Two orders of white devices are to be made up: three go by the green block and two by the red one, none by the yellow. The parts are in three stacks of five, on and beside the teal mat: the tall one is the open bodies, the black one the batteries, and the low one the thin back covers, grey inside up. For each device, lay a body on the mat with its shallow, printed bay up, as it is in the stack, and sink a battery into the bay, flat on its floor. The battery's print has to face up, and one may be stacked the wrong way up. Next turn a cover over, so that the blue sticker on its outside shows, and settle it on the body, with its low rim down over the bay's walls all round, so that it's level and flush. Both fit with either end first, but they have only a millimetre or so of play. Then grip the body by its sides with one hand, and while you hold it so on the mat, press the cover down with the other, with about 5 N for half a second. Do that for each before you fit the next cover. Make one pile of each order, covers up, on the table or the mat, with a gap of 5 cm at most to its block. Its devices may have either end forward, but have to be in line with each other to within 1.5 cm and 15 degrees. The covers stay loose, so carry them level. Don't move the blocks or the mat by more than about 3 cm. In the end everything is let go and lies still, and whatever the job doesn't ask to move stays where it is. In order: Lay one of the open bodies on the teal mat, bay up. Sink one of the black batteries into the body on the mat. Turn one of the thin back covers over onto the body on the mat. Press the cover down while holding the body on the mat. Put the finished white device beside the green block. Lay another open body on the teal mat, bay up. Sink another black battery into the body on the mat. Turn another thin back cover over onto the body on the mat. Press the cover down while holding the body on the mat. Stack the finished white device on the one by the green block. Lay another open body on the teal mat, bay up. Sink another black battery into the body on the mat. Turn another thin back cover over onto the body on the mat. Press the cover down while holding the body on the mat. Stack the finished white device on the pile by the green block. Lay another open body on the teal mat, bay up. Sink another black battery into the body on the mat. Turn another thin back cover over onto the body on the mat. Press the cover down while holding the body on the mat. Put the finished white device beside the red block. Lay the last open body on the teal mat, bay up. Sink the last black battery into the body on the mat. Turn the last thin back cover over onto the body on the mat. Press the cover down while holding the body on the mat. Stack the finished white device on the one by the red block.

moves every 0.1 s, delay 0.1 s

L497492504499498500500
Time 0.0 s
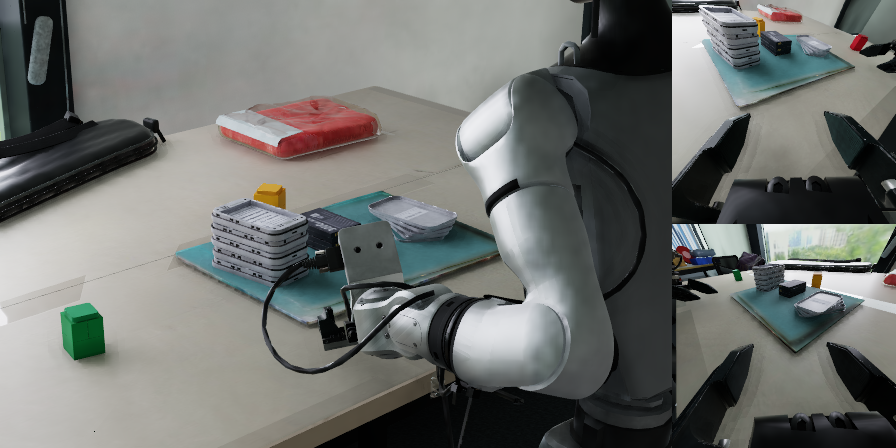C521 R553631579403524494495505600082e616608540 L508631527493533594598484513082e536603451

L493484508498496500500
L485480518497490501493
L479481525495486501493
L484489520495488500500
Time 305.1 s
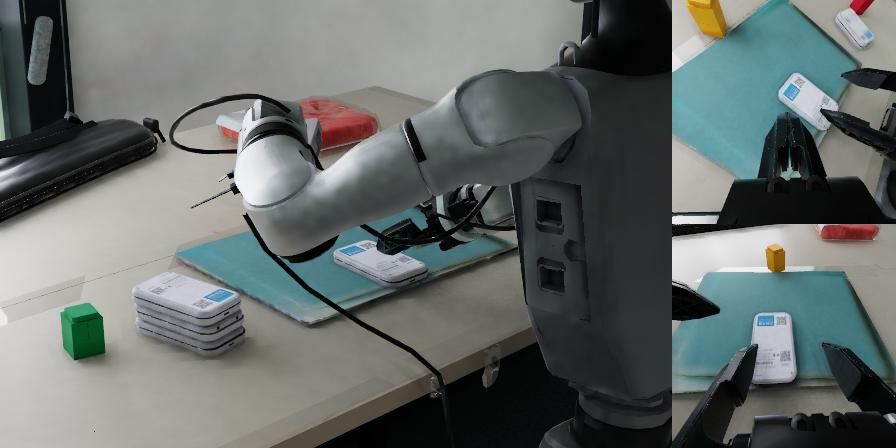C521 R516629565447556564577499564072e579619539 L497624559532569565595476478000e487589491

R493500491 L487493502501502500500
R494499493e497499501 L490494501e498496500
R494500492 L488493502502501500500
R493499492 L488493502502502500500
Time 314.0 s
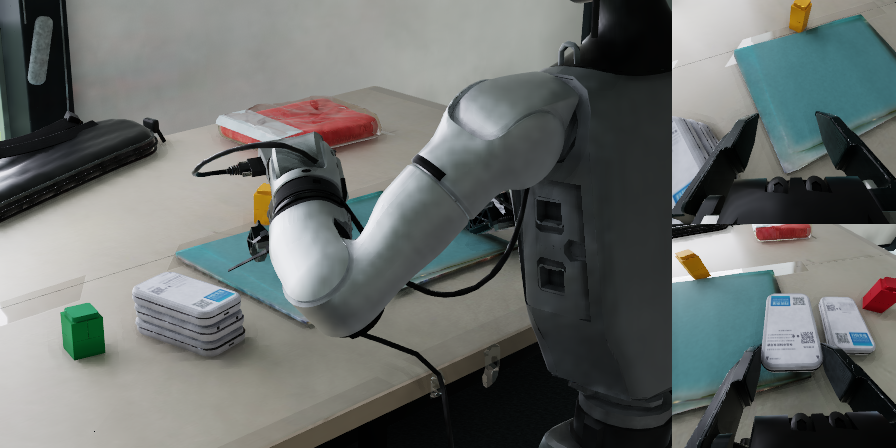C521 R543631585461552576589500546060e602615544 L486625547479564574594494533063e497601475

R508495511501503501490 L494492491504487504500
R504497506 L494493490505486504500
R503498504 L496493491505488503500
R503498504 L496492493504489504500
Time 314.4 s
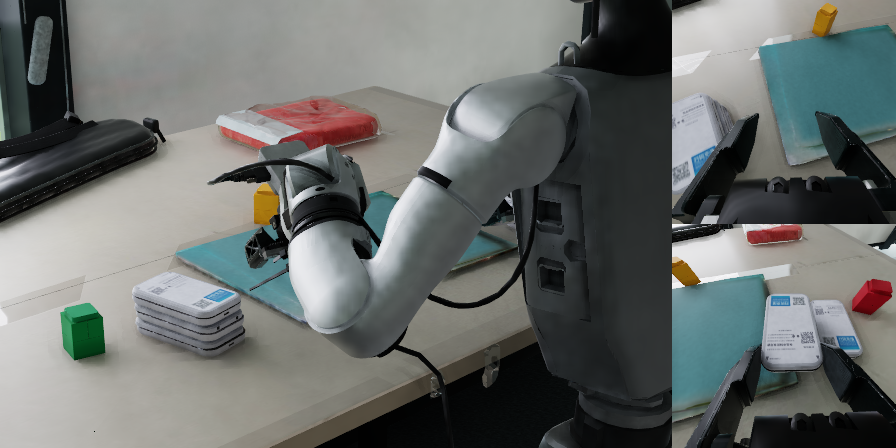C521 R545630588462552576590502544060e604614544 L483624544463561570588497548063e501605473

R503498504 L496493494503490503500
R503498504 L498495494503491502500
R502498503 L498496494503492502500
R502498502 L498496494503492502500
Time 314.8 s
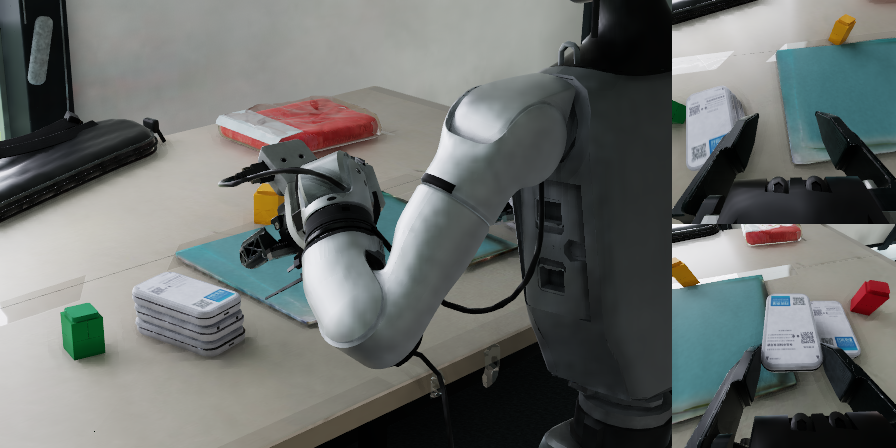C521 R545630588462552577590501543060e604614544 L481623541452558566581500558063e504607472

R501499502 L497495494503492503500
L497496496503495502500
L499497498502497501500
L500497500
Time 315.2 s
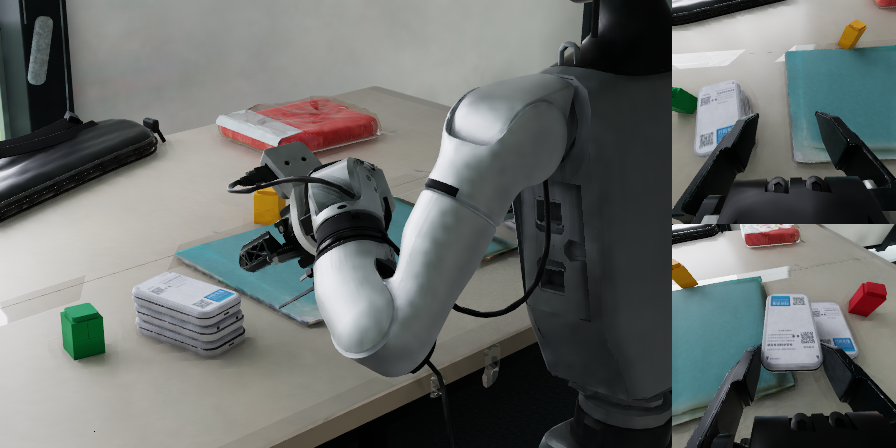C521 R546630589463551577590501543060e604614544 L480622539446556563576500564063e506608471

L501497501
L502497502
L502498501
L502498501
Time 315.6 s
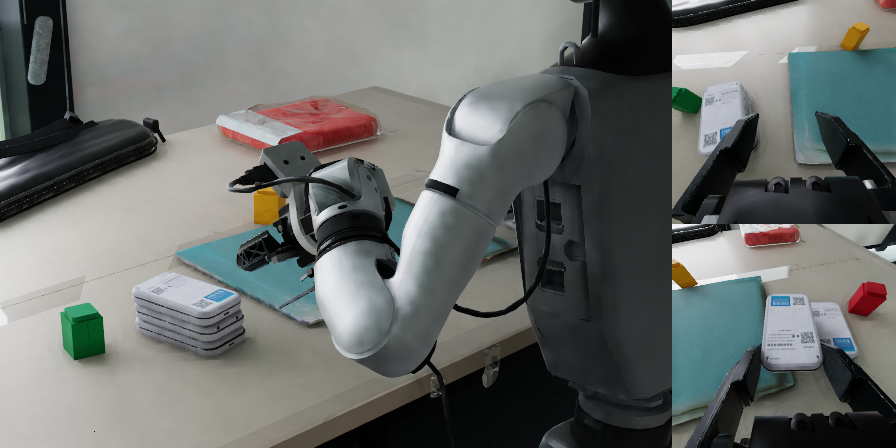C521 R546630589463551577590501543060e604614544 L480622539445555563576501566063e506608471

hold
hold
hold
hold
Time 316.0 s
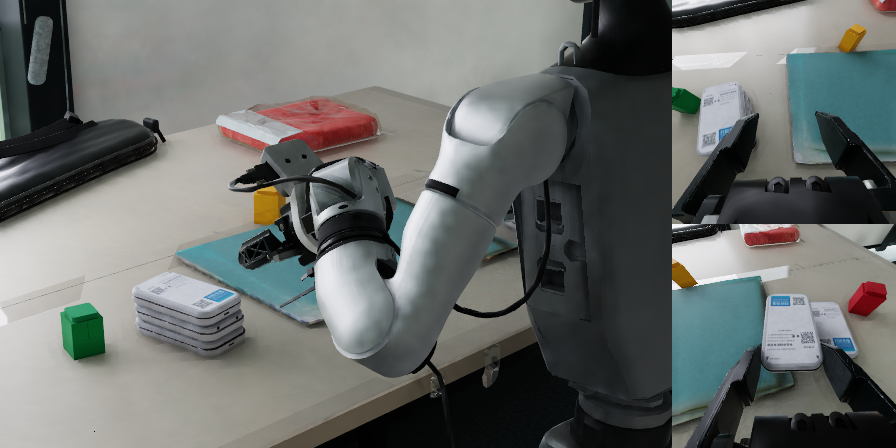C521 R546630589463551577590501543060e605614544 L480622540445555564576500565063e506608471

R507499507
R515499514
R524500521
R526500523
R522499520
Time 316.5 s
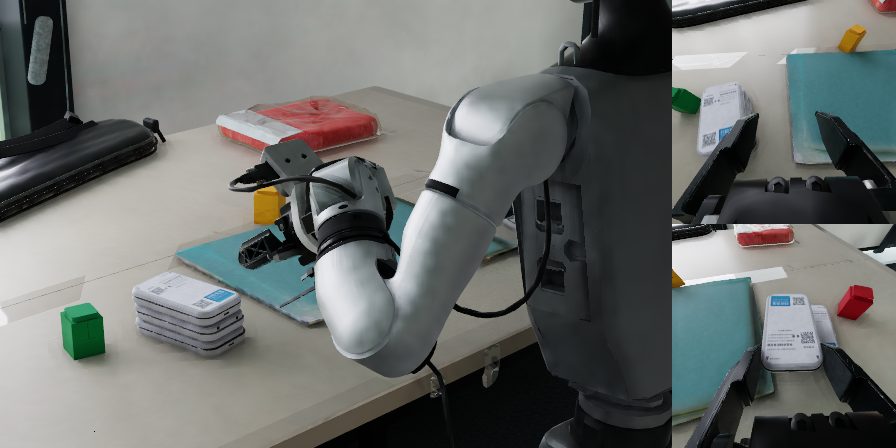C521 R551630594463552577590500544060e609611545 L480622540445555563576500565063e506608471

R515503515
R511509511
R508509508
R505505505
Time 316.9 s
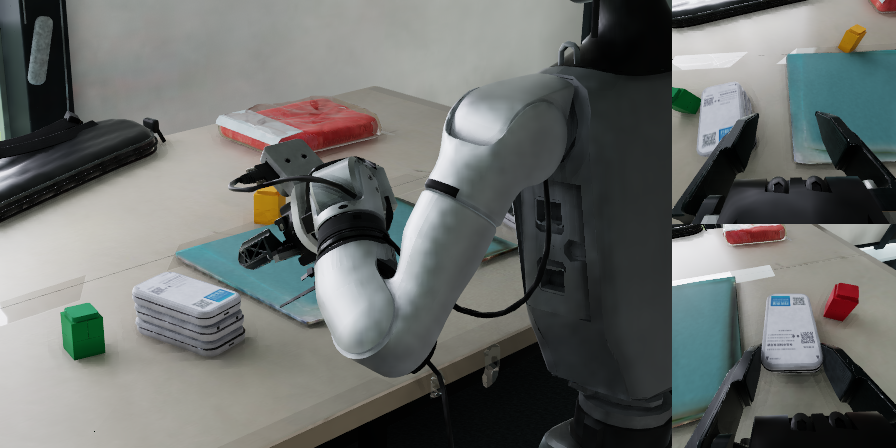C521 R557632599462552577590502543060e614608545 L480622540445555563576500565063e506608471

R502503503
R502503501
R502504500
R501504499
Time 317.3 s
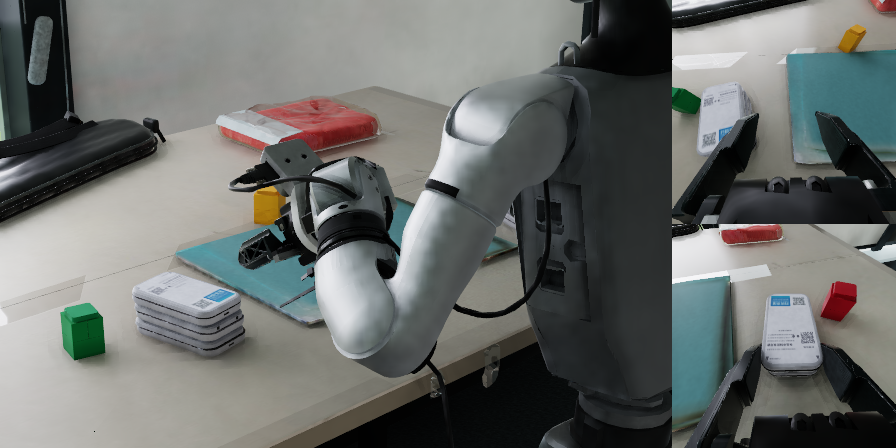C521 R557633600463551577590501543060e614608545 L480622540445555563576500565063e506608471

R501504499
R501503499
R501502499500500500515
R501502499500500500515
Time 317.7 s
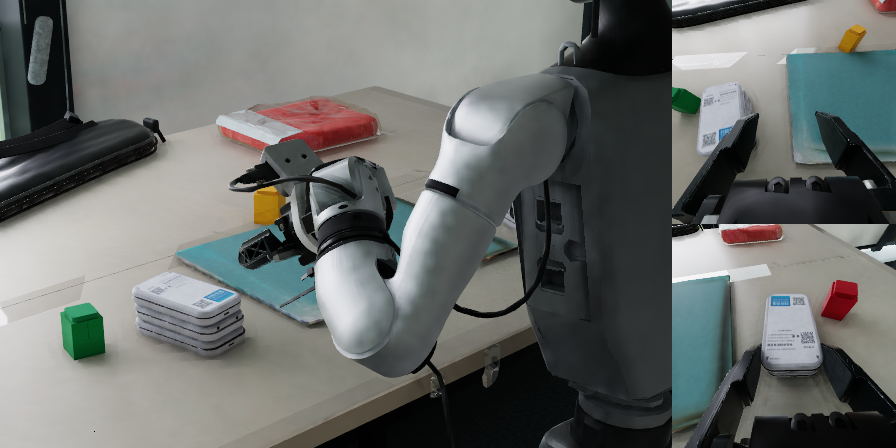C521 R557633600463551578590501543060e614608544 L480622540445555563576500565063e506608471

R501502499499500500510
R501503499
R501502499
R501502499
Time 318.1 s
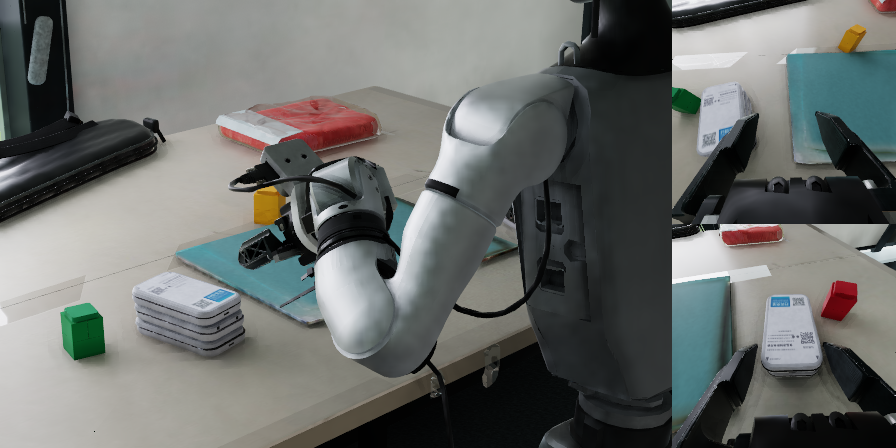C521 R557633600462550578590501543073e614608544 L480622540445555563576500565063e506608471

hold
R500497500
R500493500
R501484498
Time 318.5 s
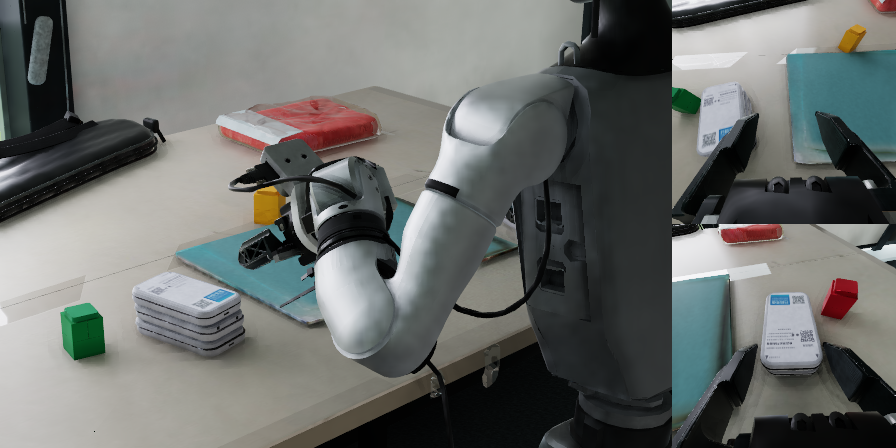C521 R557634600462551577590501543073e614608544 L480622540445555563576500565063e506608471

R502477497
R501482498
R501492499
R501498500
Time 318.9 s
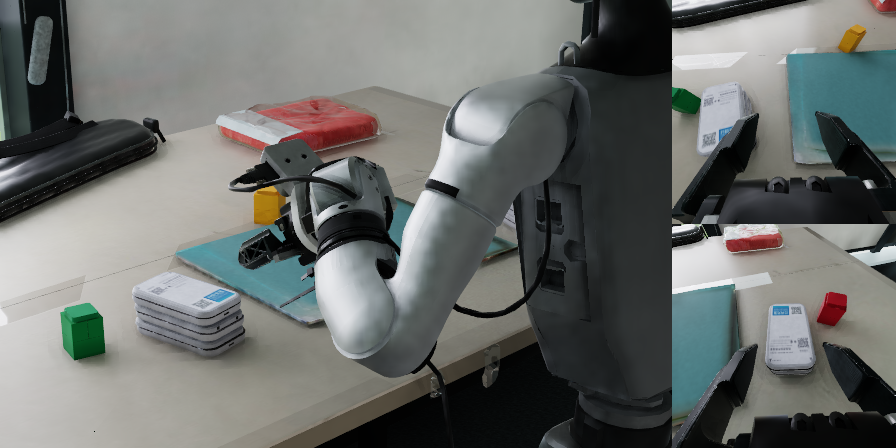C521 R558628599462551577590502543073e615606545 L480622540445555563576500565063e506608471

hold
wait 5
R507492499
R515484498
R520481496
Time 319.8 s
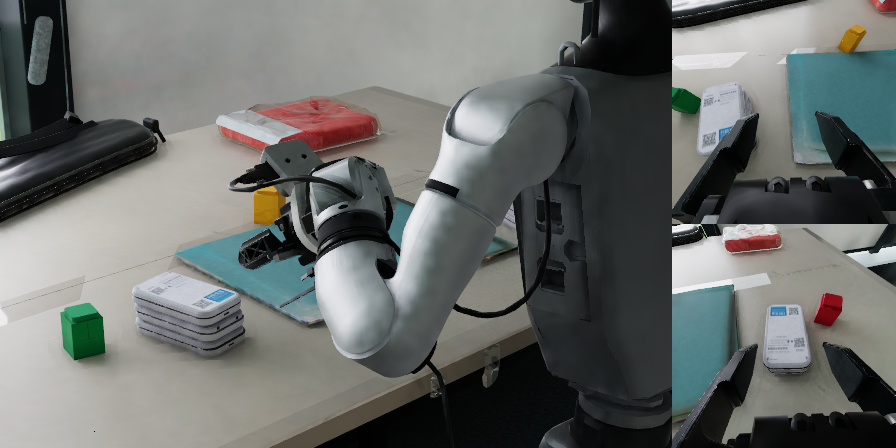C521 R560626599463551577590501543073e617605545 L480622540445555563576500565063e506608471

R520482496
R512488498
R503492501
R499495502
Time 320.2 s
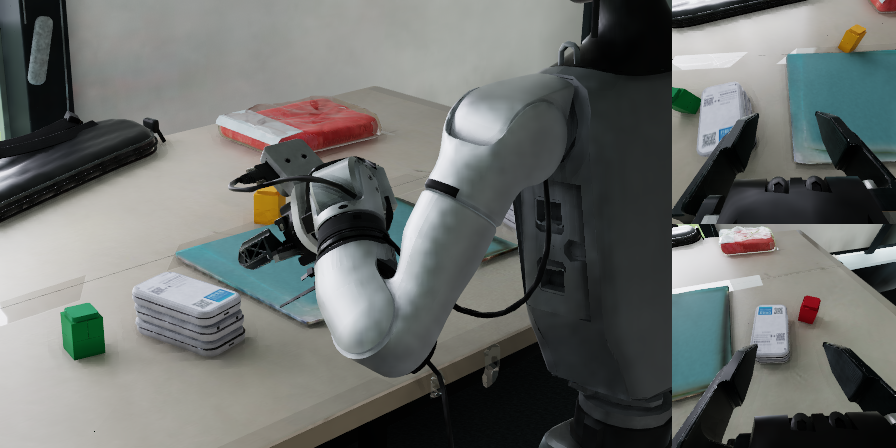C521 R566622597463552577590500543073e622600542 L480622540445555563576500565063e506608471

R499498502
R500498502
hold
hold
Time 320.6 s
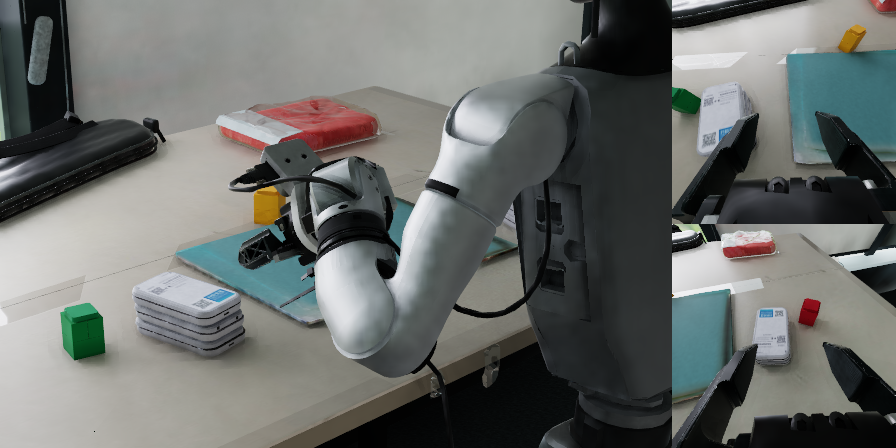C521 R566621597463551578590501543073e622600542 L480622540445555564576500565063e506608471

hold
hold
hold
hold
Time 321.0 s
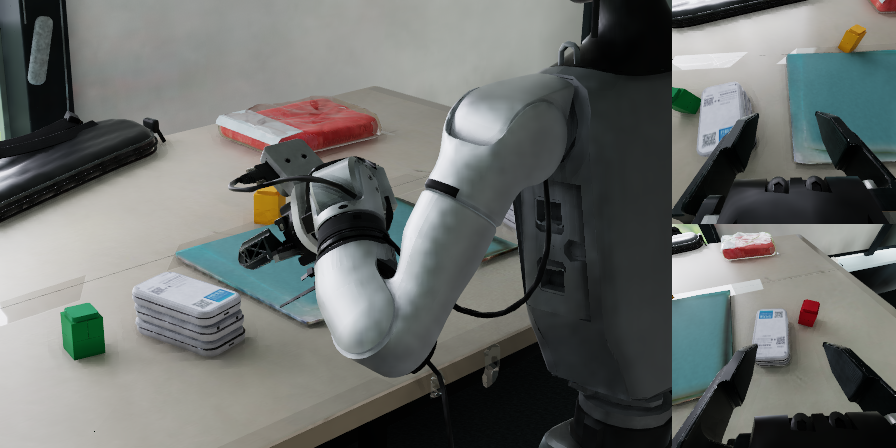C521 R566621598463551578590501543073e622600542 L480622540445555564576500565063e506608471

hold
hold
hold
hold
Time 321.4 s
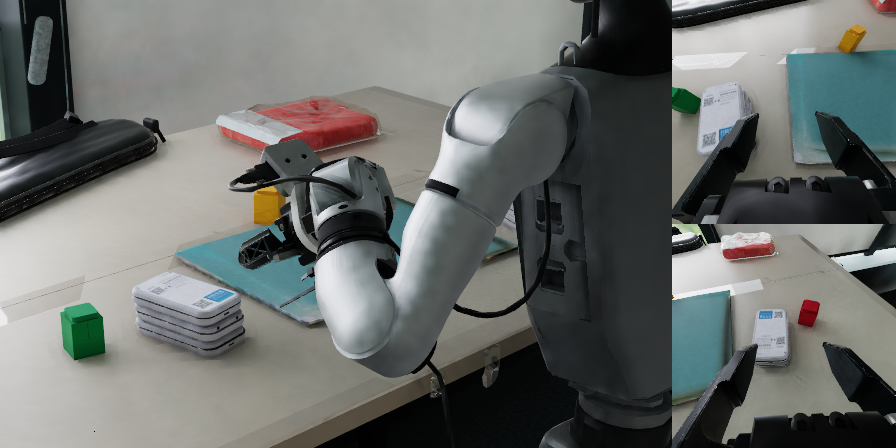C521 R566621598463551578590501543073e622600542 L480622540445555564576500565063e506608471

hold
hold
hold
hold
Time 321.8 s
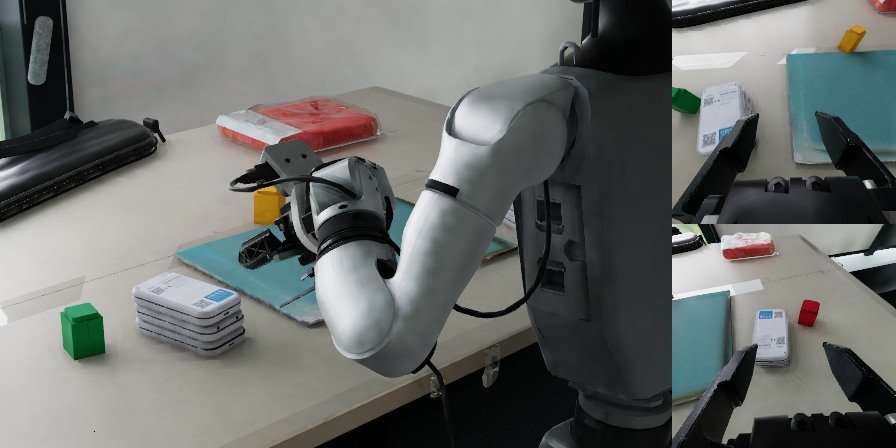C521 R566621598463551578590501543073e622600542 L480622540445555564576500565063e506608471

done
